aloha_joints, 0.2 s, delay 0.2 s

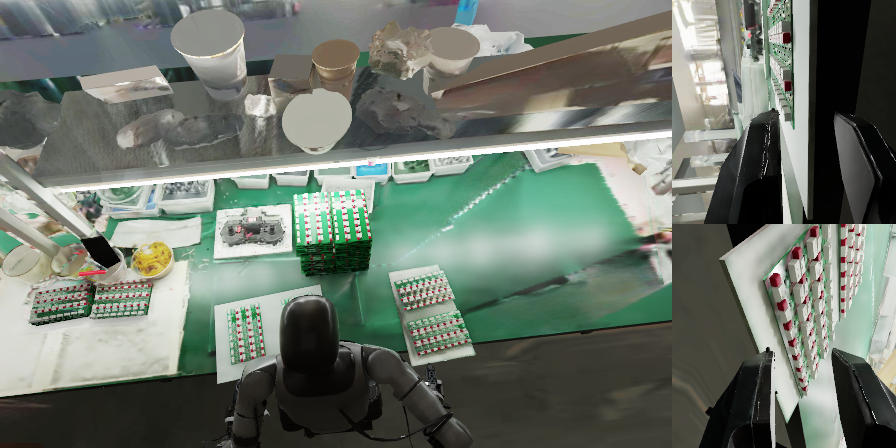R joints 69 -47 15 -11 -40 3 -52, 9 -297 55, 84 -21 -50, 48 -12 87, 27. L joints 44 22 13 30 92 -27 80, 26 252 9, 99 -9 -13, -13 1 -99, 26. Camera -151 -37 1191, 51 -3 -86, -9 -100 -2
[0.766, 0.378, 0.229, 0.524, 1.598, -0.464, 1.394, 0.33, 1.207, -0.821, 0.268, -0.188, -0.702, 0.057, -0.899, 0.33]

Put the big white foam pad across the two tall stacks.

[0.612, 0.368, 0.204, 0.657, 1.630, -0.433, 1.501, 0.32, 1.207, -0.821, 0.268, -0.188, -0.702, 0.057, -0.899, 0.33]
